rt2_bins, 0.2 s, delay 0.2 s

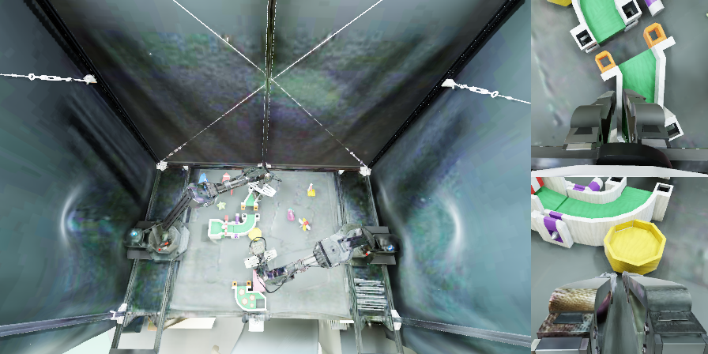R -12 35 29, 77 30 -57, 37 -93 0, 4. L 219 30 64, -23 14 -96, 49 87 1, 6. Camera -234 9 1226, 45 -1 -90, 2 -100 2

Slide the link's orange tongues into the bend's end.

0 128 128 127 128 128 128 237 128 128 130 128 128 128 255
